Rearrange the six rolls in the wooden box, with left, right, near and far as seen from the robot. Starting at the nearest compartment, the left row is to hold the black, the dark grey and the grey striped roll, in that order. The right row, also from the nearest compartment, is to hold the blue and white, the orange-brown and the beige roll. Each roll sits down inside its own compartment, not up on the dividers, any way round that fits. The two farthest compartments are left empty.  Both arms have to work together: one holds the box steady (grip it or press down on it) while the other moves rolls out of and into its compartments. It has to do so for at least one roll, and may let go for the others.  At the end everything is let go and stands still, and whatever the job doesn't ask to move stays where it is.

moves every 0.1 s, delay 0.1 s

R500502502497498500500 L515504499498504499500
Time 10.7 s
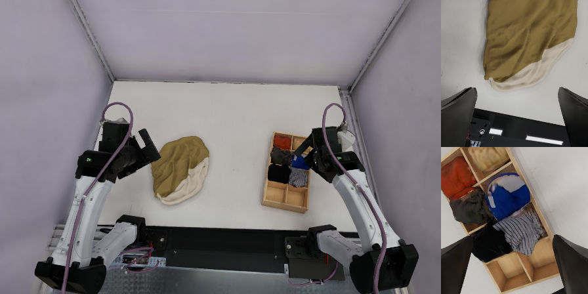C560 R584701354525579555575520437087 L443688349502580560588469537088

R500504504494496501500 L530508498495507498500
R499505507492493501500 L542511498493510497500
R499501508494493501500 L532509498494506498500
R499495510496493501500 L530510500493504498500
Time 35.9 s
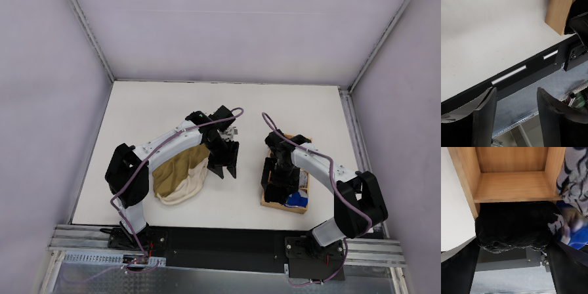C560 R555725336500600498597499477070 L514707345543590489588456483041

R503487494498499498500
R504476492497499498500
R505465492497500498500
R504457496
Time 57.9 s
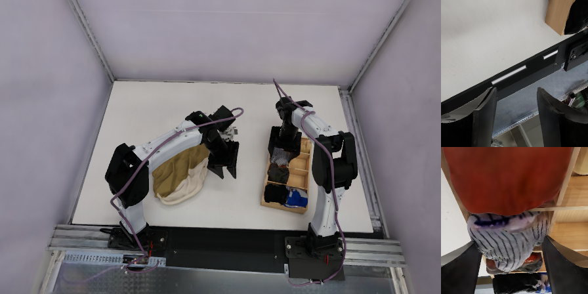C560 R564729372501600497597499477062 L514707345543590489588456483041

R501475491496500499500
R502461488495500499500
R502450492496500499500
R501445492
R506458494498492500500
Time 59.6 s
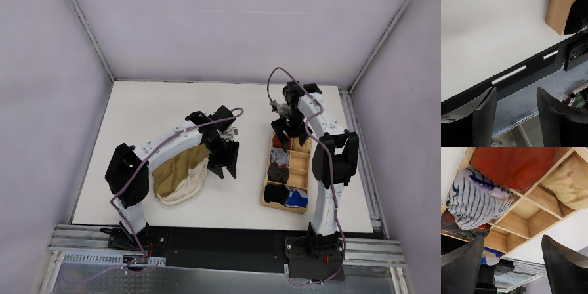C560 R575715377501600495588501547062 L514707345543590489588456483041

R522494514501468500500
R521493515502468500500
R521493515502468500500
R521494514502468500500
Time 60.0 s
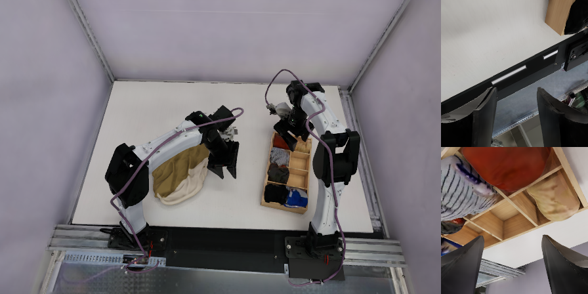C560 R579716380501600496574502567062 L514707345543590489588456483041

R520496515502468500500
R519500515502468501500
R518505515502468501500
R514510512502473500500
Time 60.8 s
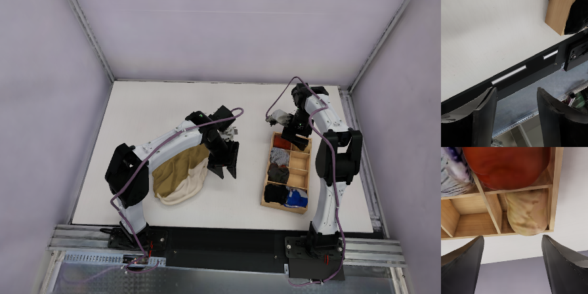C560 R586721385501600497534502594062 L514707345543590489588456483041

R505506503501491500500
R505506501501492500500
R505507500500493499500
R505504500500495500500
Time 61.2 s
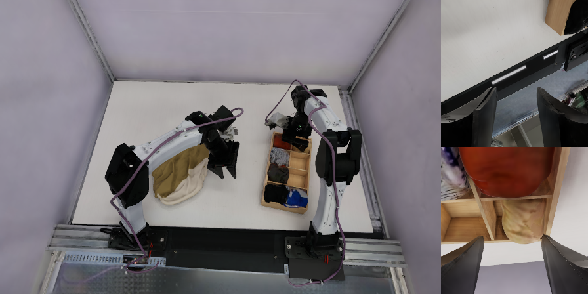C560 R587724386501600498527502596062 L514707345543590489588456483041

R505499501501496500500
R505498500
R505498499
R505497498
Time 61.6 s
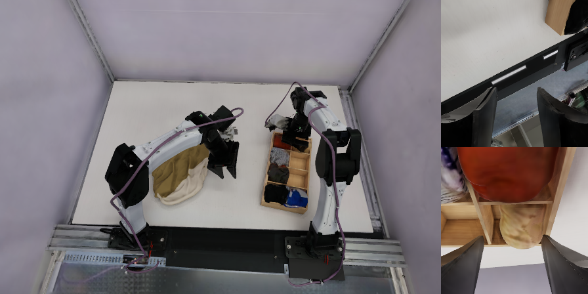C560 R587725386501600499524501597062 L514707345543590489588456483041

R505496499
R504496498
R503496498
R501496498
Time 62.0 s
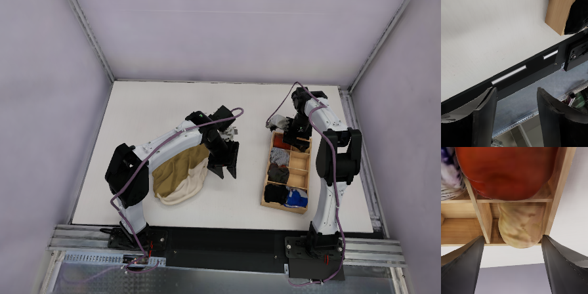C560 R588725386501600499523501597062 L514707345543590489588456483041

R500496498
R500496498
R500496498
R500496498
R500497499
R500497499
R500497500
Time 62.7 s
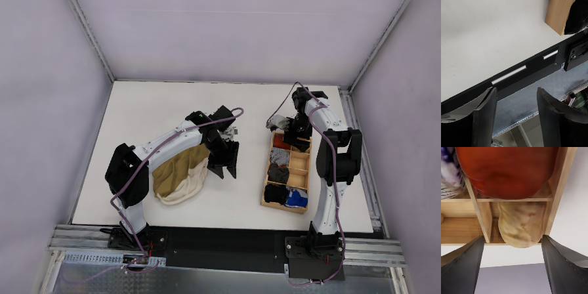C560 R588725386501600499523501597062 L514707345543590489588456483041

R500497500
hold
hold
hold
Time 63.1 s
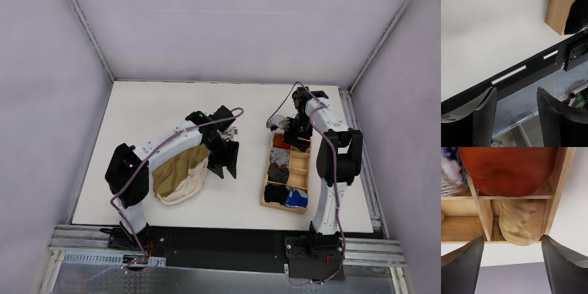C560 R588725386501600499523501597062 L514707345543590489588456483041

hold
R501507503
R502513506502499500500
R502514505
R502514504501499500500
R502512507502500500487
R501511508502500500487
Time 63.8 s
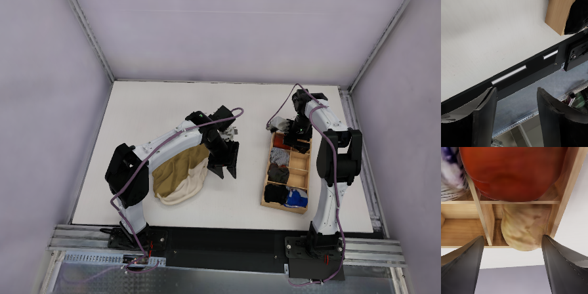C560 R588727385501600498522501597059 L514707345543590489588456483041

R501518507502500500490
R501524506
R501527504
R501527503
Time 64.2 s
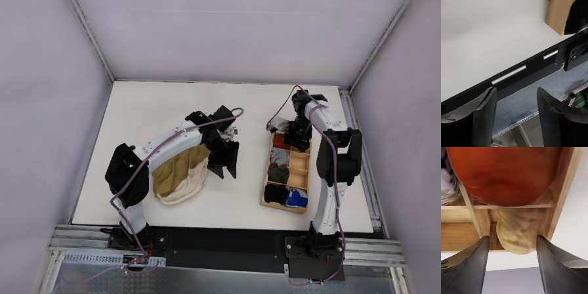C560 R588729387502600501522499597049 L514707345543590489588456483041

R500524501
R500521499497500501500
R499514502
R499511503
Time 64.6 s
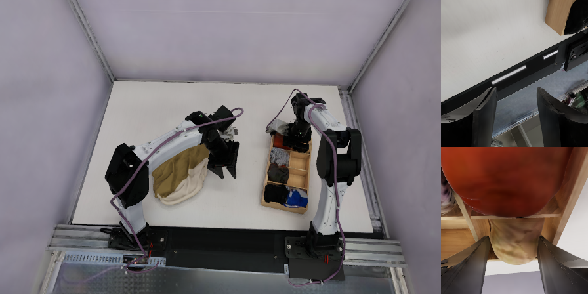C560 R589732386502600501523499597049 L514707345543590489588456483041

R499511503498500501476
R499511503498500501476
R499511503498500501482
R499511503498500501490
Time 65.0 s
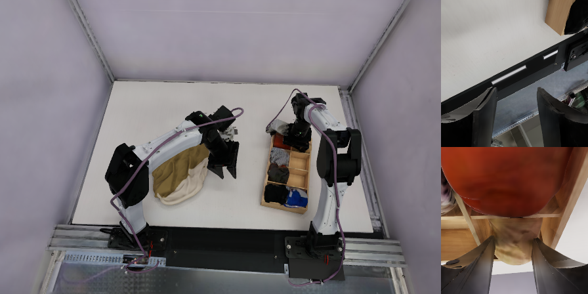C560 R589732386502600501523499597036 L514707345543590489588456483041

R499511504498500501490
R499511504499500501490
R500502495495500500490
R500493487492500500490
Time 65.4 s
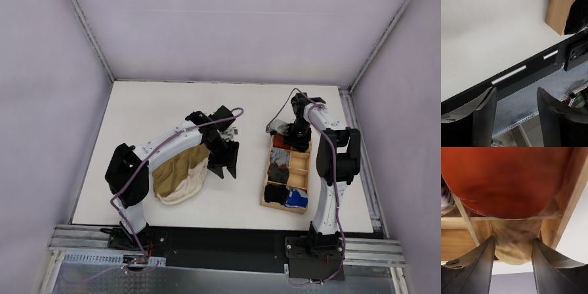C560 R589732386502600499523500597036 L514707345543590489588456483041

R500471487493500500490
R500451488494500500490
R500433490496500500490
R500425489497500500490
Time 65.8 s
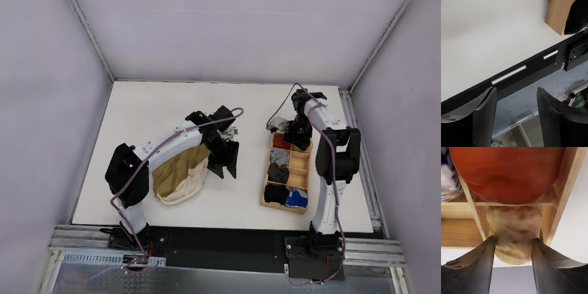C560 R589723387502600497523503597036 L514707345543590489588456483041

R496444470498500500490
R493466455
R490483445497500500490
R490484457
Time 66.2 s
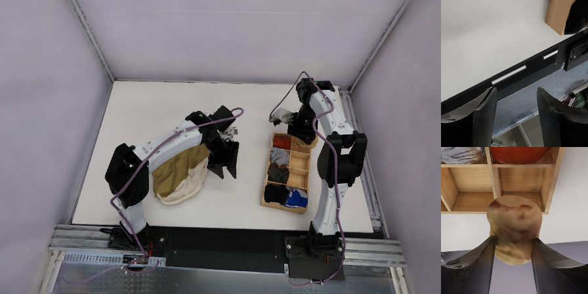C560 R589713382502600495523504597035 L514707345543590489588456483041

R489491472504500501490
R490498483505500501490
R492504487505501501490
R492504491505501501490
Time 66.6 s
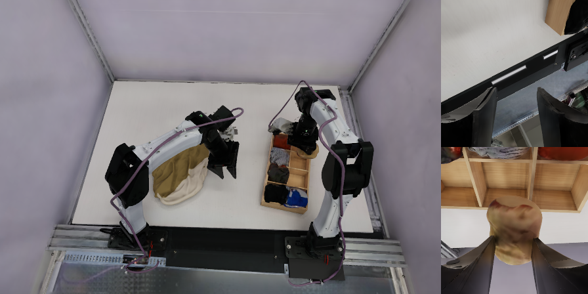C560 R587713371502600492522507597035 L514707345543590489588456483041

R492500494506501501490
R493497495507501501490
R493497494507501501490
R493497494506501501490
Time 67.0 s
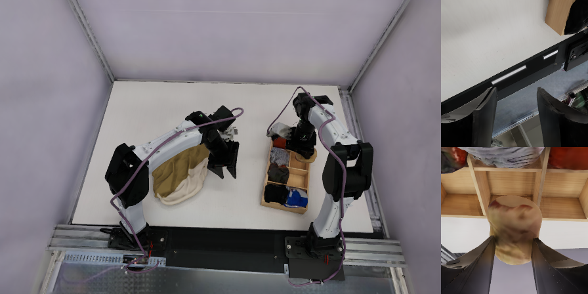C560 R586716370502600494522505597035 L514707345543590489588456483041

R493497494505500501490
R494495496505500501490
R494493496505500501490
R495491497505501501490
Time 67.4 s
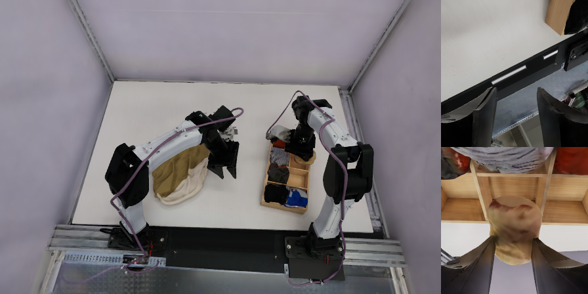C560 R586718369502600495522505597035 L514707345543590489588456483041

R495490497504501501490
R495491497504500501490
R495491496503500501490
R496492497503500501490
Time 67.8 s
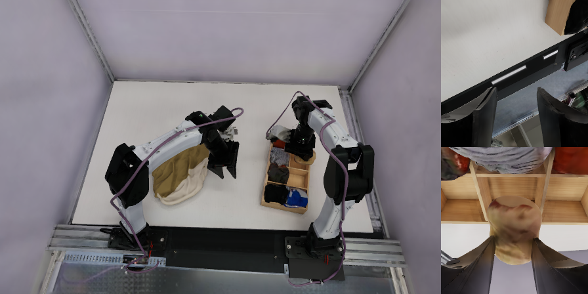C560 R585717369502600496522503597035 L514707345543590489588456483041

R497495498
R499499498
R500502499
R500502500
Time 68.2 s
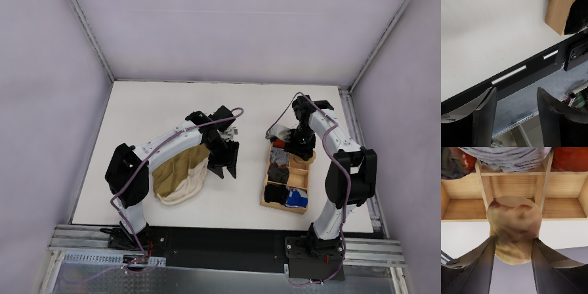C560 R584715368501600499523501597035 L514707345543590489588456483041

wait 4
R499506502
R499510504501500500490
R498516505
R499520505
R499528505501500500490
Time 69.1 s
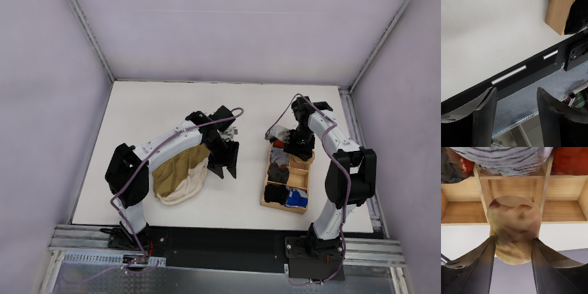C560 R584718368501600500523500597035 L514707345543590489588456483041

R500535505
R500540503
R500539504
R500529505500500500490
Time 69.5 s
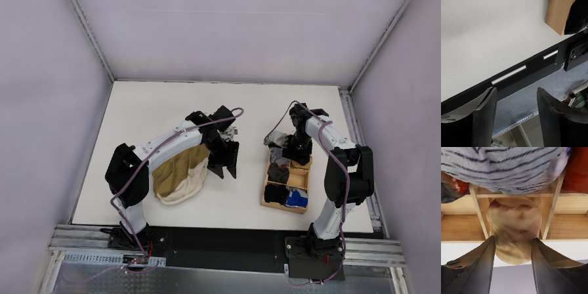C560 R584727367501600499522501597035 L514707345543590489588456483041

R500520504
R500511504500500500518
R500508502500500499518
R500507501499500499514
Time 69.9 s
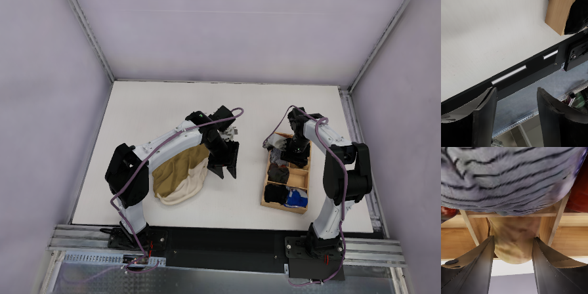C560 R584731369501600500522499597051 L514707345543590489588456483041

R500507500
R501506499
R502506499
R502506499
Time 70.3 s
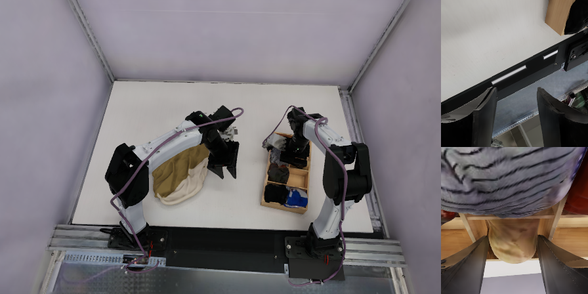C560 R584731369501600500522500597052 L514707345543590489588456483041

R502497496497500499500
R503489492496500499500
R503471490496500499500
R503456489495500499500
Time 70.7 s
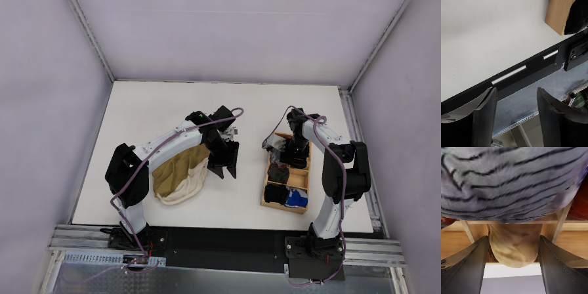C560 R584732367501600497522502597052 L514707345543590489588456483041

R502443493497501499500
R502437493
R495451504
R487466515501500500500
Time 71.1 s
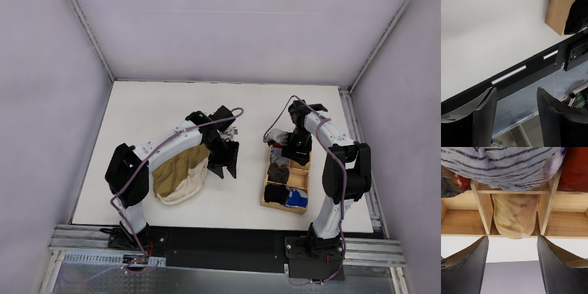C560 R583719369502600495523504597052 L514707345543590489588456483041

R480481526
R485494518
R485499520
R484497523500501500500
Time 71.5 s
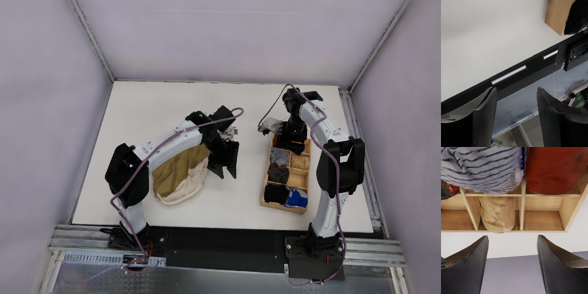C560 R578716376502600497522503598052 L514707345543590489588456483041

R480493533
R483493525
R487500518501501500516
R492505510500501499516
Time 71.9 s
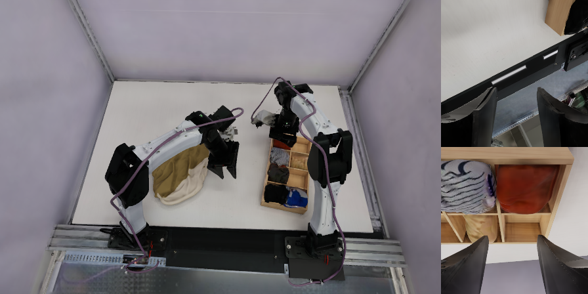C560 R573717386501600499522501598054 L514707345543590489588456483041

R492507511500501500512
R492506512
R493504513
R494500512
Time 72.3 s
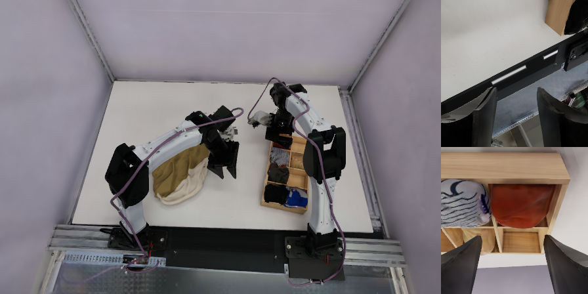C560 R571722388502600496523504597067 L514707345543590489588456483041

R495497511503500500500
R496498509503500500500
R497500507503500500500
R498502506503500500500
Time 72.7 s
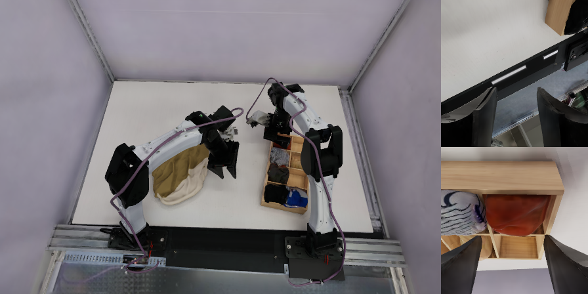C560 R570723389502600496523503597067 L514707345543590489588456483041

R499504505
R500504503
R501502502
R501500501
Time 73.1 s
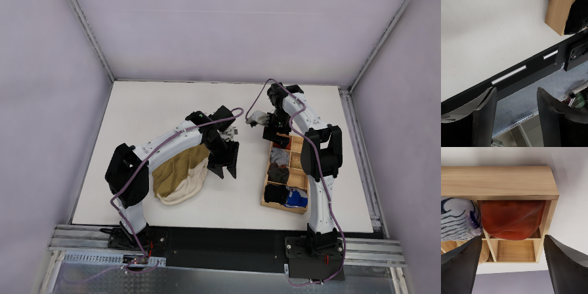C560 R569724391502600498523502597067 L514707345543590489588456483041

hold
hold
hold
R502505500
R502510500502500500500
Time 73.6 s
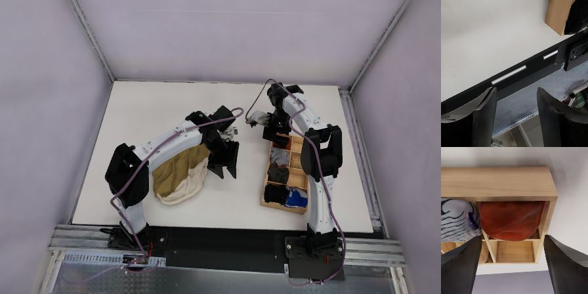C560 R569725391502600498523501597067 L514707345543590489588456483041

R502510500502500500487
R501505502502500501487
R500500508504500501490
R499503512506499502500
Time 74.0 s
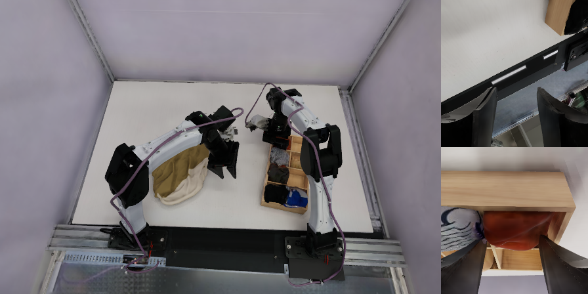C560 R569728388502600495523505597055 L514707345543590489588456483041

R499512512506499502500
R499521512506499502500
R499521513506499501500
R499521513505499501500
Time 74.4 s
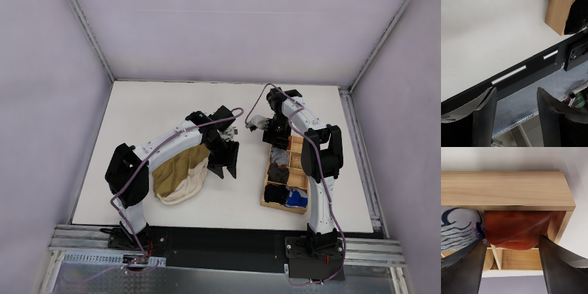C560 R569728388502600497523502597055 L514707345543590489588456483041

R499518513504499501500
R499515513504499501500
R499515513503499501460
R499515513503499501460
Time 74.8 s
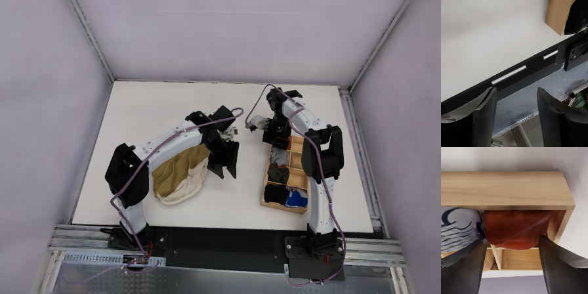C560 R569728387502600496523503597046 L514707345543590489588456483041

R499515515504499501460
R500515515505499501460
R500515515505500501460
R500515515505499501460
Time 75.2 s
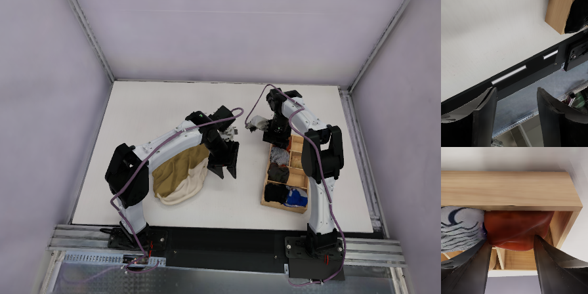C560 R569728387502600496523503597043 L514707345543590489588456483041

R502507505500500500490
R505499496496500499490
R504482496496500499490
R504465496496500499490
R504448497497500499490
R505438493497500499462
R506437489499500500462
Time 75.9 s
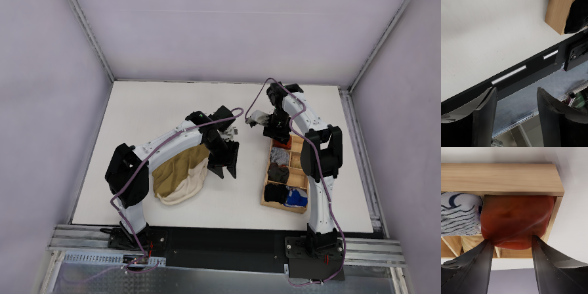C560 R569720390502600498522502597027 L514707345543590489588456483041

R506441487502500500484
R511459472
R514468459499500499500
R500500500
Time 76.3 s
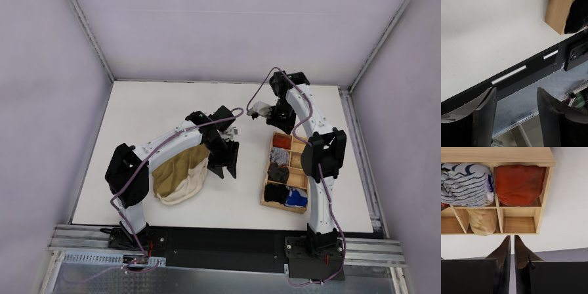C560 R569708387502600497522502597000 L514707345543590489588456483041

R500500500500500500500
R497506511
R502505496
R502496497
